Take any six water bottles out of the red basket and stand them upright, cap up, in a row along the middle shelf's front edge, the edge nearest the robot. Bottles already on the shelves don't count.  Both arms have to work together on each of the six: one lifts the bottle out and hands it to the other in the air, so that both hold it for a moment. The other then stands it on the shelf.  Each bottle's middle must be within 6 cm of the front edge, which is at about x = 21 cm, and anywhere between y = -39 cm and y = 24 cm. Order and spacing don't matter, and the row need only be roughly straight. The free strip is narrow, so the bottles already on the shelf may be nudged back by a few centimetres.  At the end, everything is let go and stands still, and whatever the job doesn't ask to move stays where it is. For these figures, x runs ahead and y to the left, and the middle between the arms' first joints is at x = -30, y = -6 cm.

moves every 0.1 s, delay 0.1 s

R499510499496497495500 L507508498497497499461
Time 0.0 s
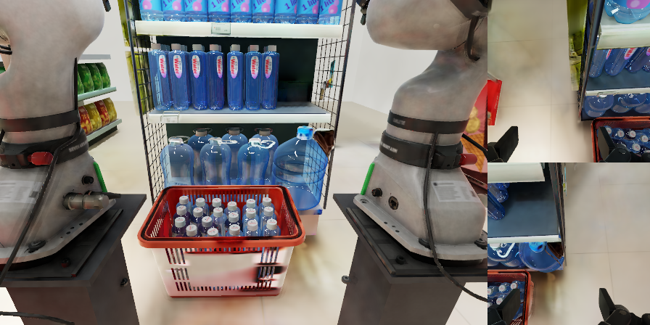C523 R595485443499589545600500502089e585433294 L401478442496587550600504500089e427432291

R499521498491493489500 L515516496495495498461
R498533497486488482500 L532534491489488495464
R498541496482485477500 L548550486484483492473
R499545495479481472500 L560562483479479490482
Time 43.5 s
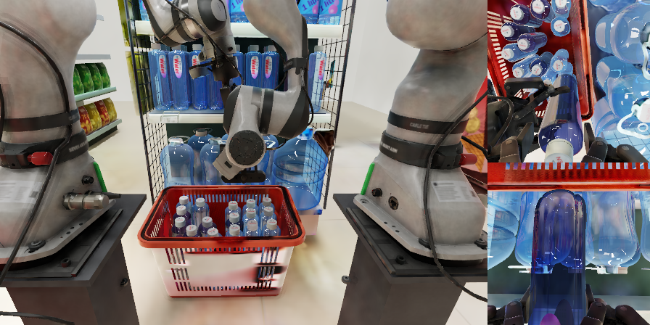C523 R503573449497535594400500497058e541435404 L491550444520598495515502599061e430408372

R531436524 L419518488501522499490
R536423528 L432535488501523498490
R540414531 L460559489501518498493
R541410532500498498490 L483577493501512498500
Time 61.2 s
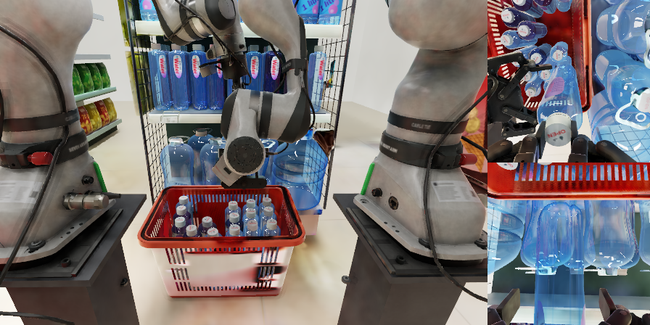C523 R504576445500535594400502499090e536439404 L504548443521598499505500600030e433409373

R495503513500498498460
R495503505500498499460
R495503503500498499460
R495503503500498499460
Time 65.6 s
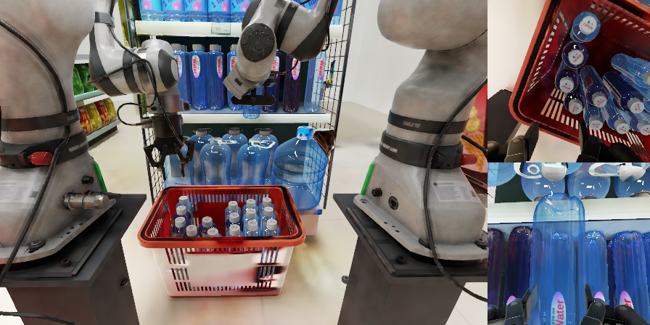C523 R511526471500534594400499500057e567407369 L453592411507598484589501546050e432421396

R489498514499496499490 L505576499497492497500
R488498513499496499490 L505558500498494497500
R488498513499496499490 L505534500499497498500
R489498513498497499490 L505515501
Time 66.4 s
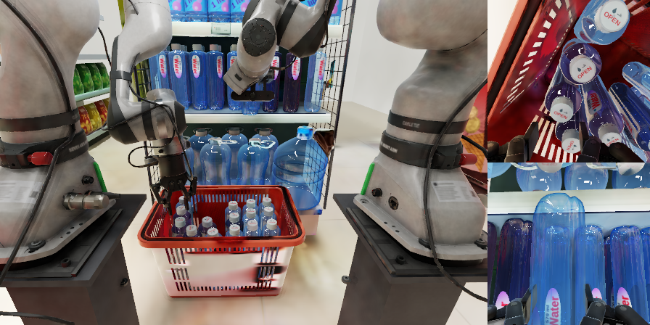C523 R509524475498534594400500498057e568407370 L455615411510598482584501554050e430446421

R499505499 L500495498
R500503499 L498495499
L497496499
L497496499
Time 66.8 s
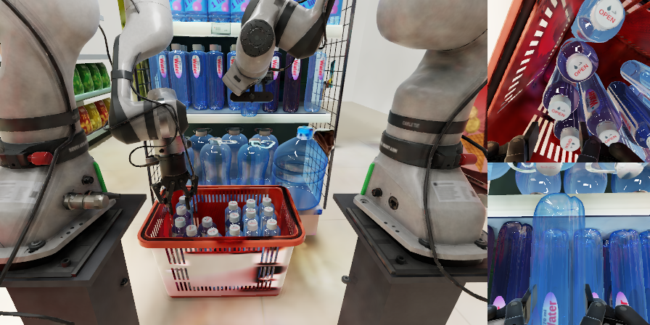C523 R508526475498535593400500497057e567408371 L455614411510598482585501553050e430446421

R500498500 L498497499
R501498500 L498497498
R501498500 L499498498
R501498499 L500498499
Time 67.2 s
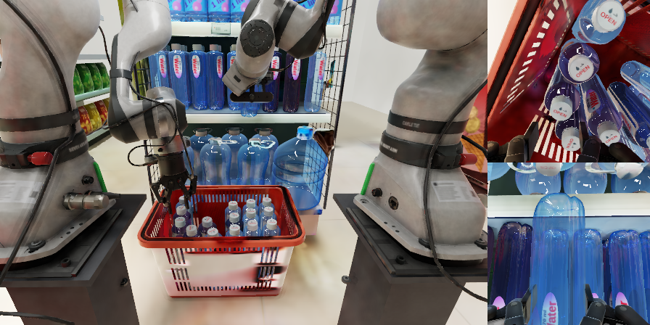C523 R508526475498535593400500497057e567408372 L455614411510598482585501553050e429445421

R501498499
R501498499
R501498499
R501498499
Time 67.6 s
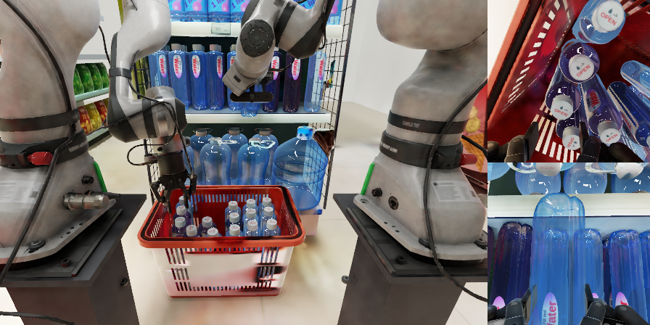C523 R508526475498535594400500497057e567408371 L454613411510598482585501553050e429445421

R501498499
R501498499
R501498499
R501498499
R501498499
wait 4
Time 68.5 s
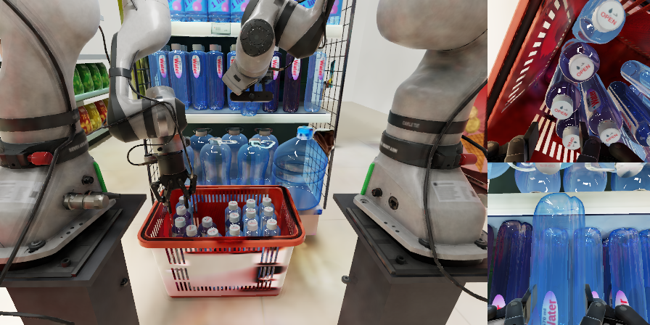C523 R508525475498535594400501497057e567407371 L455613411510598482585501553050e429445421

hold
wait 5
R499499509 L499510502
R499498517 L498519503
R498498533 L498532503
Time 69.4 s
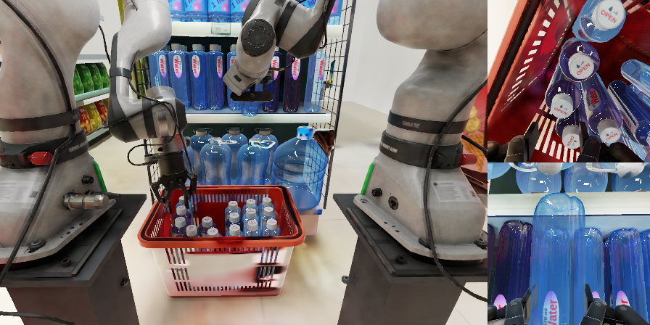C523 R509525475498535594400500498057e567407372 L455613411510598482585501553050e429446422

R497499548 L498544503
R496503556500500500490 L498546502
R494509559 L498544502
R493515550497499500490 L498533501
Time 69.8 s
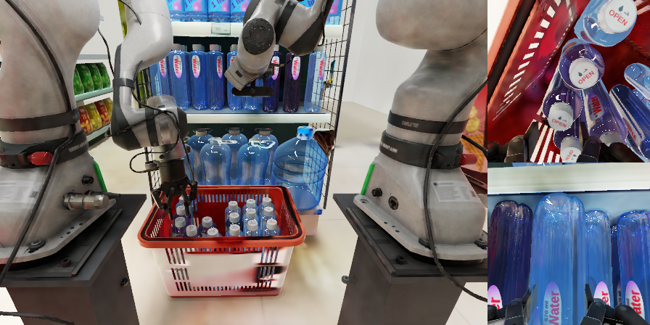C523 R510521486499531595400499499057e567408375 L455622411510598481584502555050e429453425

R491516542496498499490 L498523502502503499500
R491519529496498499490 L498515503502503499460
R492520519496498499490 L498510503502503499460
R494520514497499499490 L497509503502503499460
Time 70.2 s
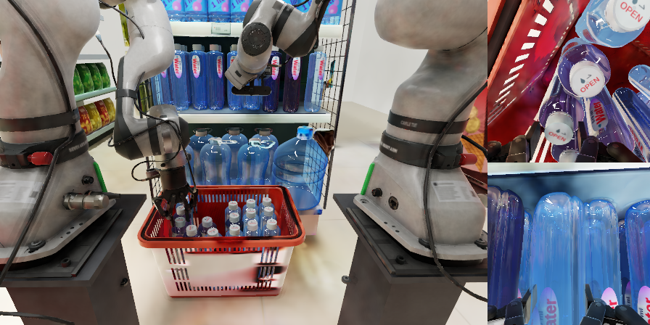C523 R509522494498532595400499498057e567410382 L455625411511598481583502555038e429458427

R496519512497499499490 L497508503502503499463
R497516511498499499515 L497508502502503499469
R497513510498499499515 L497508502502503499470
R497511510498499499515 L497508501502502499470
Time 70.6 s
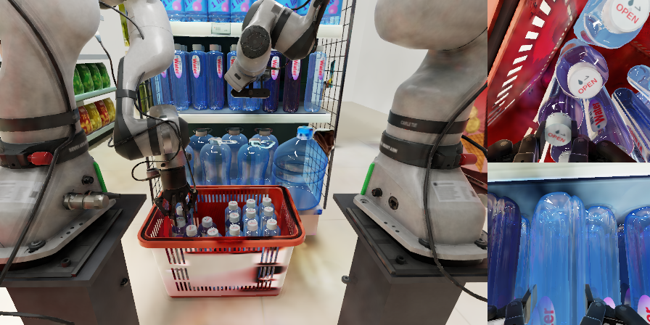C523 R508523495498532595400499498068e566411384 L455625411510598481584501554031e429458427

R498512509498499499508 L497508501
R503517498497499499500 L497499501
R507520488496499499500 L498491501
R507517468496500499500 L498469501
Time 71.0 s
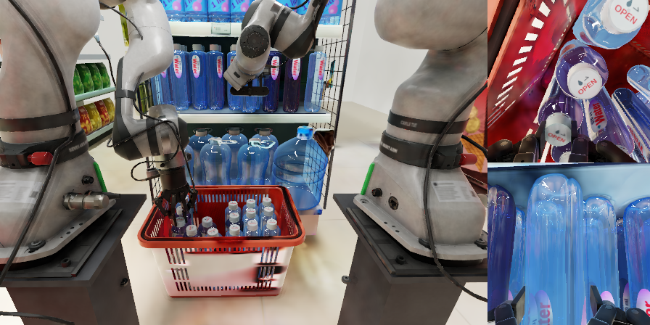C523 R508523496497531595400499498072e566411383 L455625412510598482585501553031e429457427

R507512450496500499500 L498448500
R504518429497500500518 L498424500
R503524414498501501518 L498405498
R502540411500501501515 L496394497
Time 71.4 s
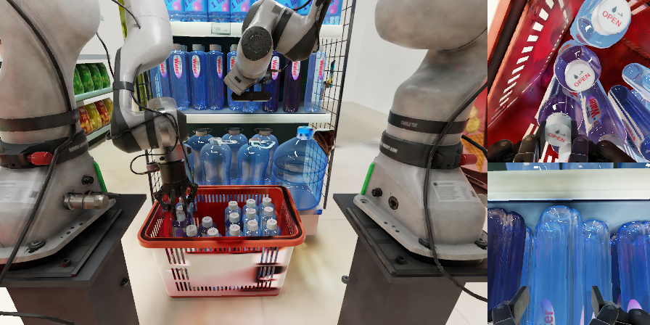C523 R507529479497534594400500496087e564410380 L456612413512598482585499552031e430443418

R503554414500501501505 L494390495
R503567422 L494389493
R501577429 L495389496502499502490
R498585433498503500500 L496387501504499502490
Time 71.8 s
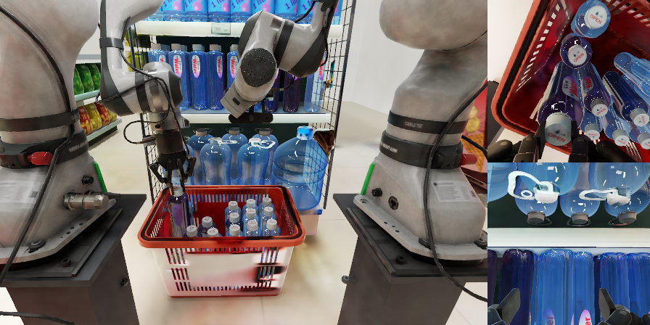C523 R507541459495532595400500495089e558413380 L455592410512597477585502552031e430422398

R496590435497503500500 L497385507506499501490
R496589438497503500500 L500385516508491501490
R496585442496503500500 L503385523510483501490
R497570454497504500500e444562530 L518401540511474502490
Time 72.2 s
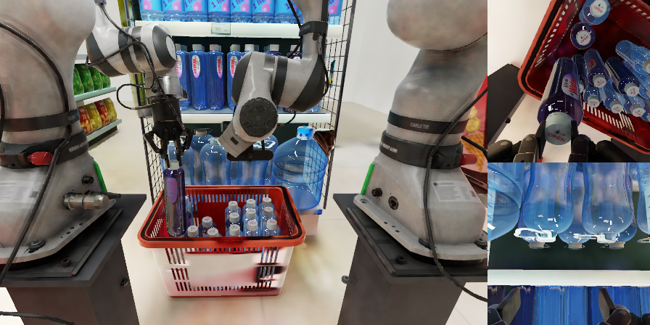C523 R505561441494532594400500494089e544425392 L456568409512596473582505556031e427408368

R499556465497504499500e455552519 L530420552511469502490
R502537479498504499500 L540447557508466502490
R504523490499504499500 L548471558503465502490
R506514496499504500500 L557488557499464501490
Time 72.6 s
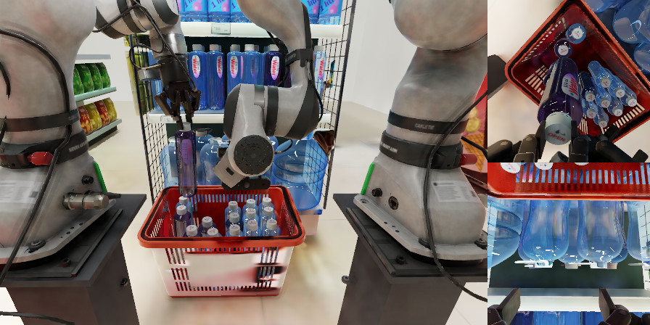C523 R503573433494534594400500494089e534436397 L466548424516598489561499579031e425405350

R507510497499504500500 L563497560498464500490
R508508496499504500500 L571501554499464499490
R508509495499503500500 L577502547499464499490
R506508495 L575501534499468499490
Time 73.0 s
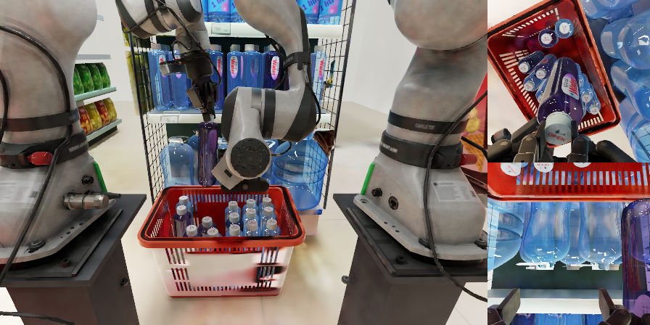C523 R504574433497534594400500496089e533437398 L483548437518598494530500595031e429406361

R503507496 L571499524500471499490
R501504497 L557497517500480498490
R500501499 L545495513501488498490
L528494511501493499490
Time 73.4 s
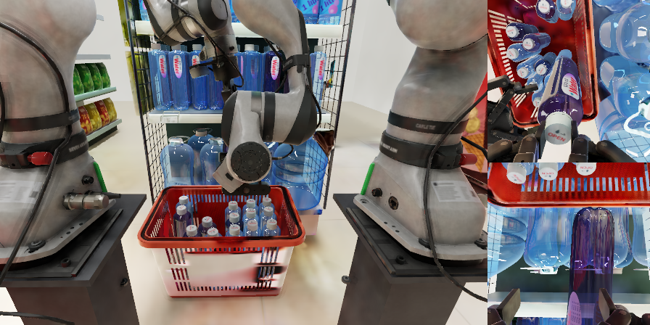C523 R505576432497535594400500497089e532438398 L500549440520598496509502600031e432408372

L516493511502496499490
L509493511502497499490
L506492510502497499490
L506492509502498499490
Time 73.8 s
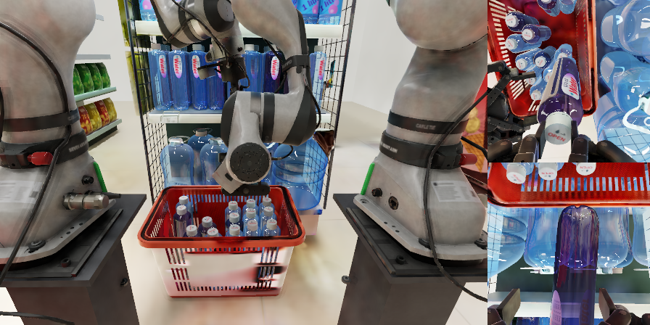C523 R505576432498535594400500497089e531439398 L503549441520598496507502600031e433409374

L506492509502498499490
L505492508
L503494506
L501497503
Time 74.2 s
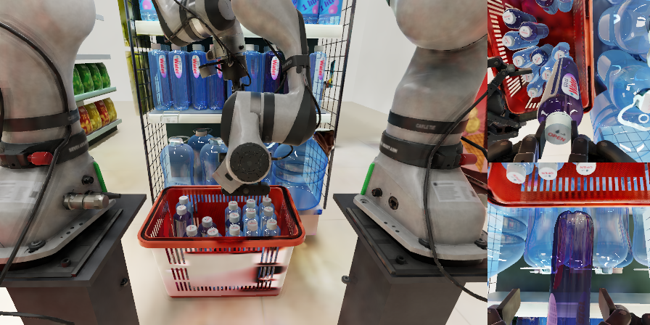C523 R505576432498535594400500497089e531439398 L505548443521598498506501600031e433409374

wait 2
L498500499
L498500499
L498500499
L498500499
L499500498
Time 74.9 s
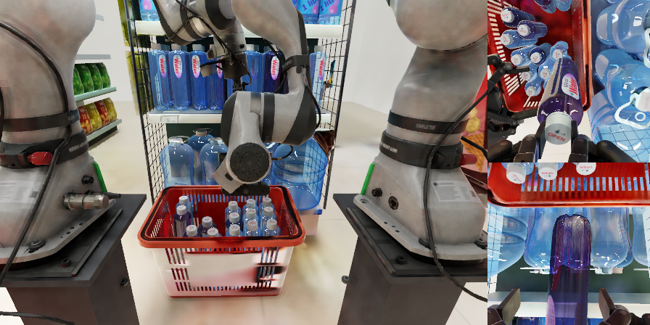C523 R505576432498535594400500497089e531439398 L505547443521598498505501600031e433409374

L499500498
L499500498
L498500499
L498501499
L498501499
L498500499
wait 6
R496503505
R491504509
R489506522500500502500
R486507533
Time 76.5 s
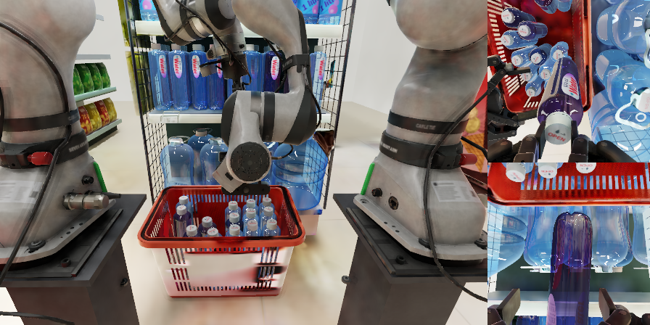C523 R504575433497534594400499497089e532438398 L504547443521598498505501600031e433409374

R489508541499500502500
R492509543498501502500
R495509536
R495507528498500501500
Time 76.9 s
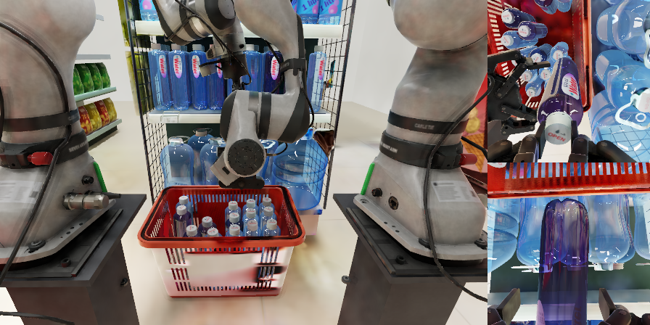C523 R502575444497533594400496498089e534439401 L504547443521598498505501600031e433409374

R495507516498499500460
R494507509498498500460
R494506504498498499460
R495506503498499499460
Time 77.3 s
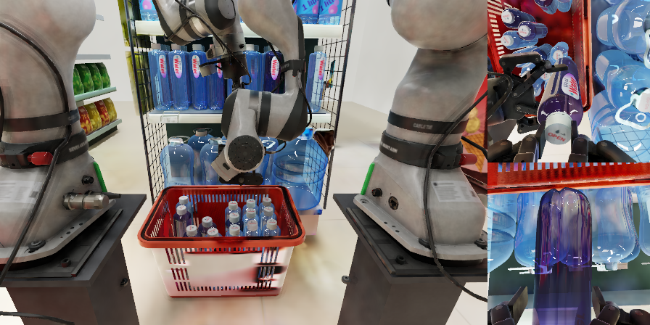C523 R502576447497533594400495498063e535439402 L504547443521598498505501600031e433409374

R495506504498499499460
R496506504498499499460
R497506504498499499460
R497505504499499499460
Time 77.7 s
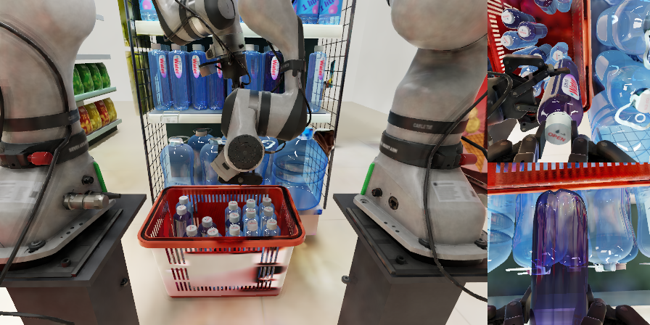C523 R501576448496534594400495498058e535439402 L504547443521598498505501600031e433409374

R499505503 L503500498
R499505502 L504500498
R500505501 L504500497500500500530
R499505500 L504500497500500500530
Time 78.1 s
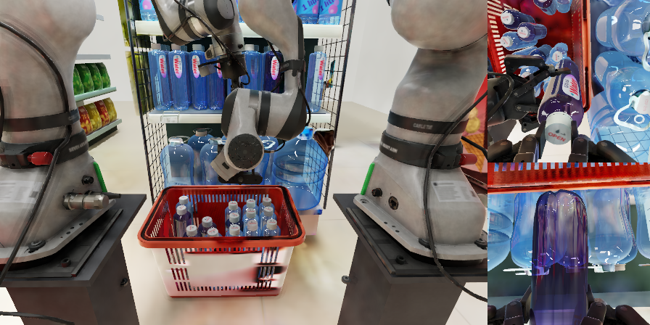C523 R501576448496534594400496497058e535439403 L503548443521598498505501600031e433409373

R499504500 L504500497500500500530
R499498502 L502502498500500500522
R499491502503501501490 L499505499499499500513
R498488501504500501490 L496507501499498500505
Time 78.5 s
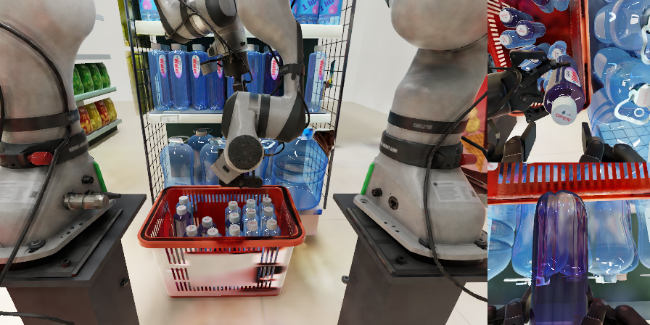C523 R501580448496538593400496497058e535440404 L505546443521598499507499600061e433409372

R499487501504500501490 L496507501
R499488499503500500490 L496507501
R500491498 L497506501
R500493497 L498504501
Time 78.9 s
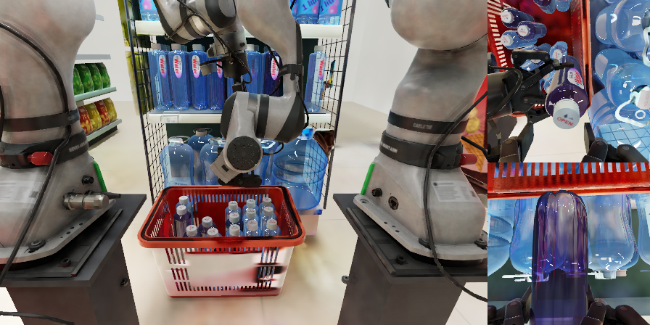C523 R500578449496535594400496497058e535440404 L505547442520598499506500600061e433409373

R502494497 L500502502
R503495498 L501500502
R504496498
R503497499
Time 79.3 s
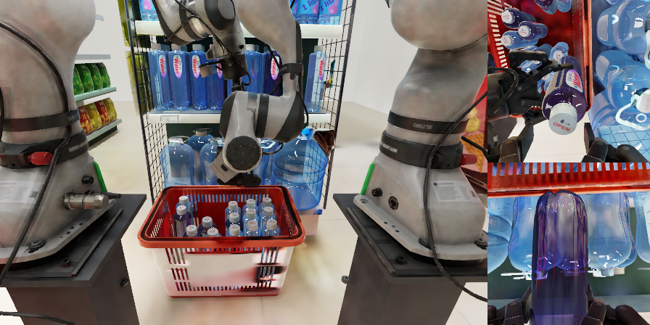C523 R500578449496535594400496497058e535440403 L504548443521598499505500600061e433409374

R502498499
L490499499500502500500
L479500499500503500500
L457499497500512500500
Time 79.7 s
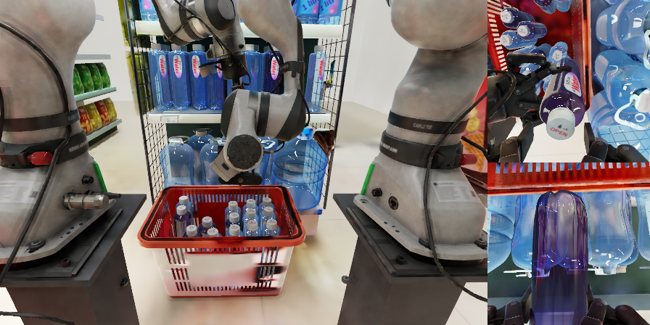C523 R501577448496534594400496497058e535439403 L503548443521598499505500600061e432409373

L438498495500520500500
R497494502 L421495487500528501500
R496487504 L413492479500532501500
R492470510 L411491468500536500490
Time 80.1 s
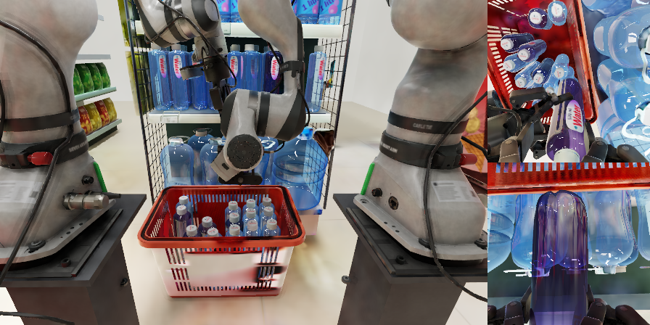C523 R501576449496534594400497497058e536437402 L484550443520598494526501597061e429407369

R490456514 L412491459501538500490
R488438519499500499490 L420506455501539499493
R487424524 L427521454501539499500
R487416528499500498490 L452547465500532499500
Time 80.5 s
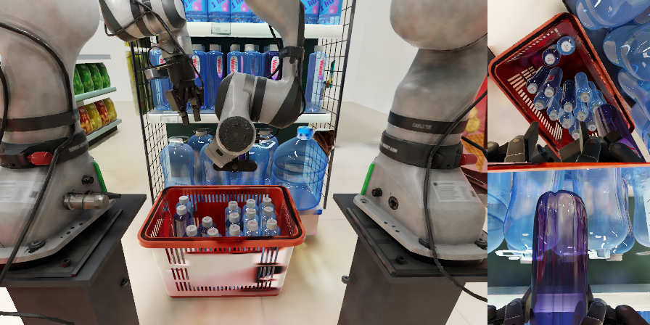C523 R496562453497534594400498498058e542428396 L459552433516598488559501581051e426406363

R487413530 L473569478500524499500
R487418533 L491585490500516499500
R487425534499499499490 L500597495498510499500
R488440535 L506604498497506498500
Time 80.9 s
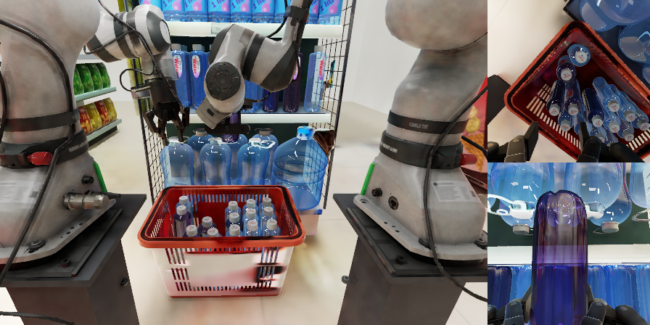C523 R492538462498533594400499498058e554415384 L450571427512599488572500569051e426410376

R487453536 L509607500497504497500
R487470533 L511602503497503497500
R488483530498500500490 L510596505497502497500
R490494523 L510578506498502497500
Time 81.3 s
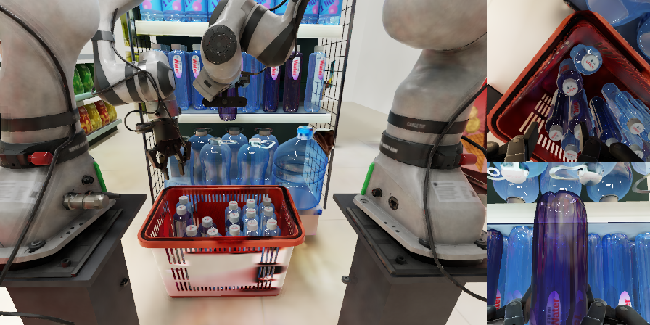C523 R489525469498532595400500497058e560411377 L450598425512598486573501568051e426427405

R492500518 L508561507499502497500
R493502514 L505538507
R493503513 L503520507
R493503513 L502508506
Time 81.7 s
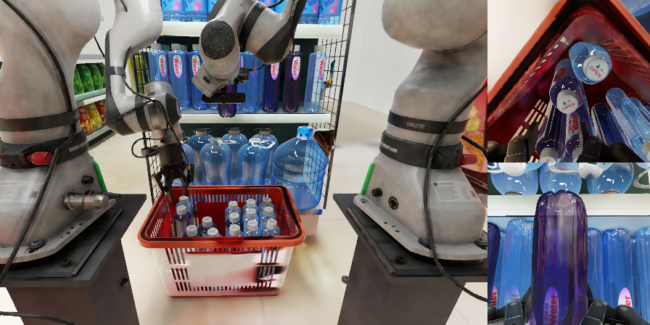C523 R489525470498533595400501497058e560411378 L452613426513598485573501568051e426441419

R493503513 L502502506
R494503512 L502500504
R495504509 L502500503
R497504505
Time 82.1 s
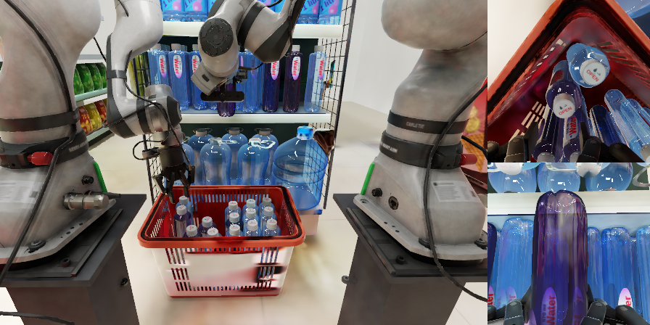C523 R488524473498534594400500498058e560411379 L452613427513598486574500568051e425443420

R498503502
R498501499
R499499499 L501501498
R499498499 L500501498
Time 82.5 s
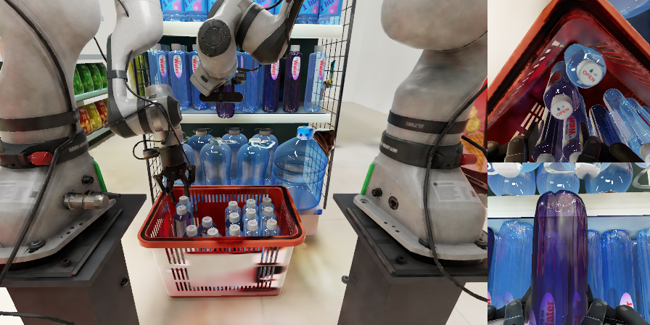C523 R488526473499535594400500499058e559412380 L452613427514598485575499566051e425443420

R499497499
R500497499
R500498499
R500498499
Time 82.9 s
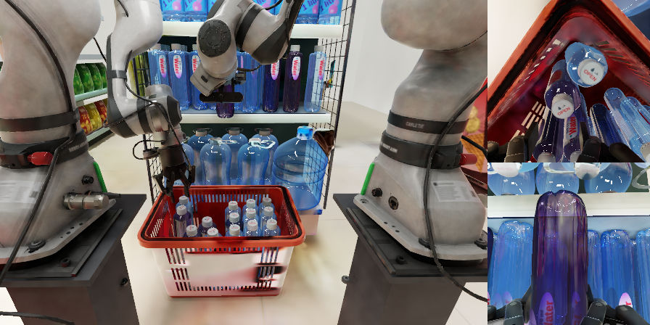C523 R487526474498535594400500498058e559412380 L452613427514598485575500566051e425443421

R501498499
R501498499
R501498499
R501496504 L499509502
R501495510 L498518504
R501494523 L498530504
R500495534 L497540504
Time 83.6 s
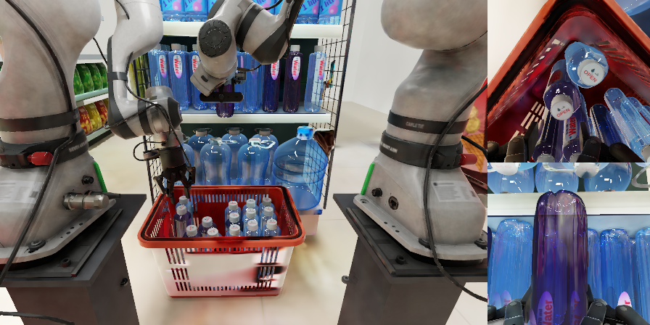C523 R487525475498534594400500497058e560412381 L452616427514598484575500567051e425446422

R500497543501500499490 L497540504
R499501547 L497536504
R498507544 L498525504
R496510541 L498515504
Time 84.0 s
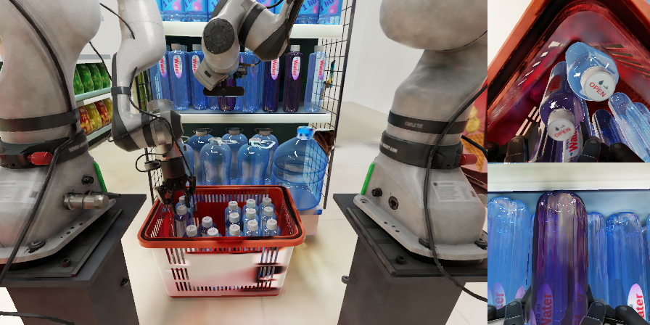C523 R488521486497532595400501497058e560413384 L452626427515597483574501567051e425454426

R495511533 L497507505502500501460
R494511526 L497502505502501501460
R495513517 L496500504502501501460
R496515511 L497501503502501501462
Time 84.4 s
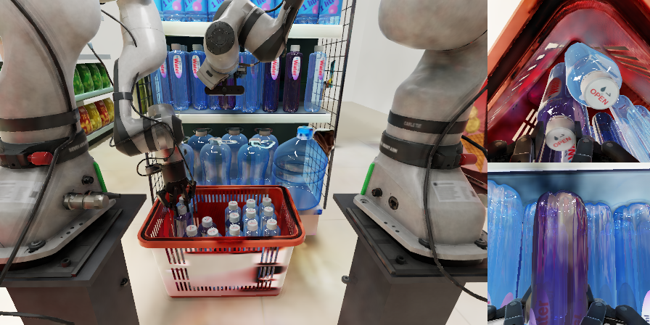C523 R487523494497532595400501497058e559415389 L452627428515597483574500567032e425457428

R498515508 L497501502502501501469
R499514507 L497501502502501501469
R500512506499501500514 L497501502502501501470
R500509506499501500514 L497501502
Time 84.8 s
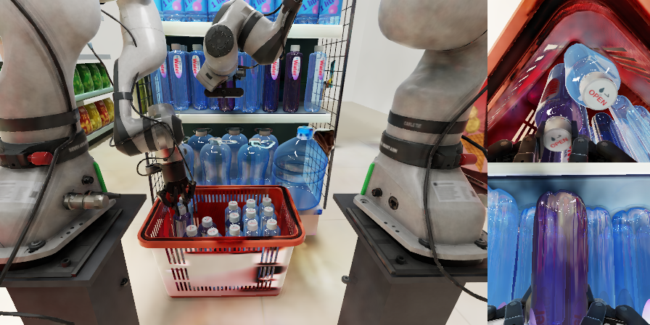C523 R487525494497533594400501496058e559416390 L452627428515598483574500567031e425457427

R500507506500501500514 L498501501
R501509505499501500507 L498501501
R503514501
R504516499
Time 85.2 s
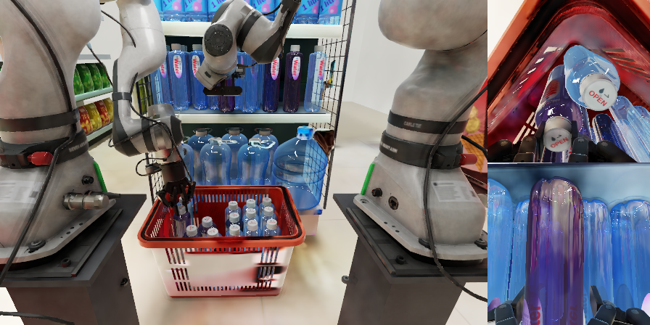C523 R486523496497532595400500496072e559416391 L452627428514598485575500566031e425457428

R503515499
R502512499
R501508500
R500502500
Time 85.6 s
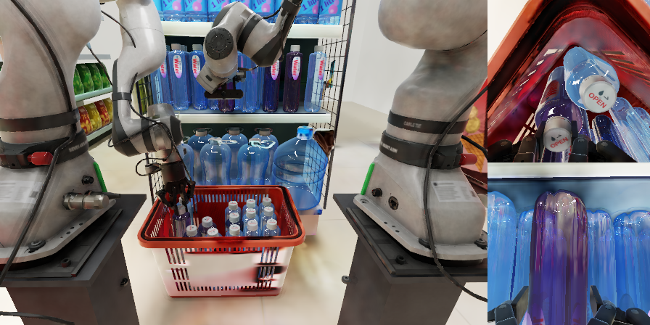C523 R487527496498534594400501497072e558417392 L451627428514598485575499566031e425457428

hold
R499497501 L501493499
R499497501 L501485499
R503498493 L501465498
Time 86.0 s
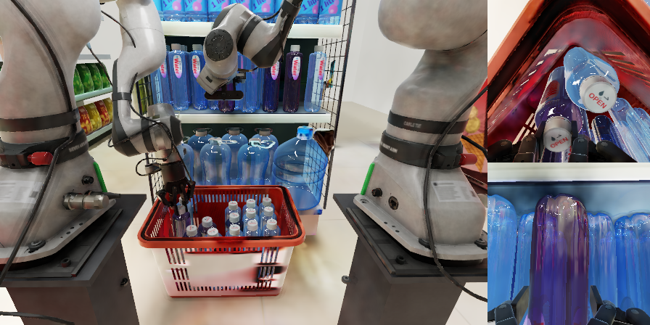C523 R487527496498534594400501497072e558417393 L451627429514598485574500567031e425456427

R507499485 L500445498
R507497465 L501422498
R507494445 L502403498
R512503425501501501518 L503391496
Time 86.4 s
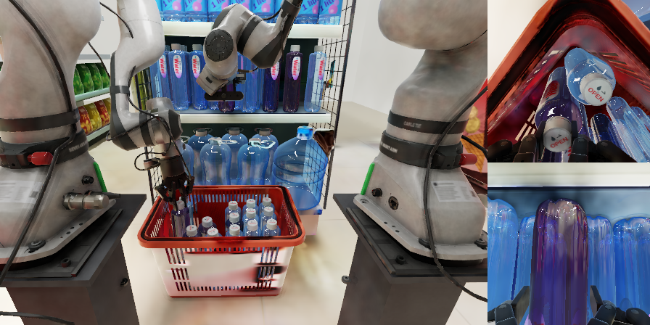C523 R487528492498535594400502497072e558417391 L451618430514598485574500567031e425447422

R517511412501501501518 L503386494
R524530411502501501515 L502386490
R530544417502501501505 L500389487
R533556427 L499392485
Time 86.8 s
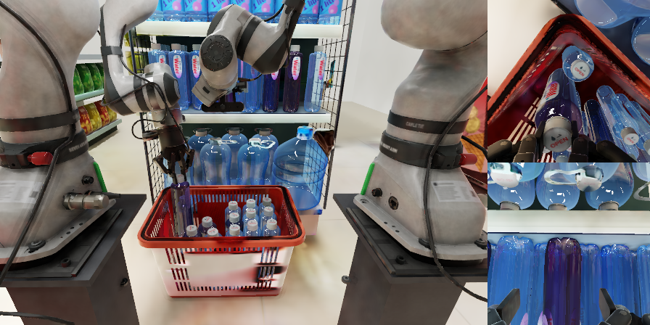C523 R489536467497535594400502496090e555416386 L452593432514598485575500567031e426425403

R533565433 L497394485
R530572437 L497396486500496500490
R527576438499501502500 L497398487500493501490
R524573441 L514410494501485501490
